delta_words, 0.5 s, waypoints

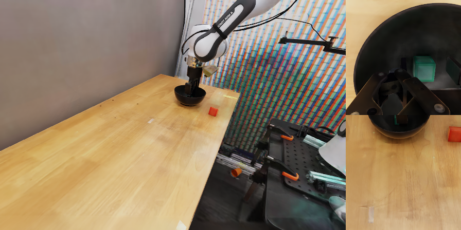R 132 370 815, 2 100 -1, -49 1 -87, 59. Camera 406, 5 52 85, 100 -9 0

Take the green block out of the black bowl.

R left 10 down 8 away 9 ccw 1 tipleft 1 open 1
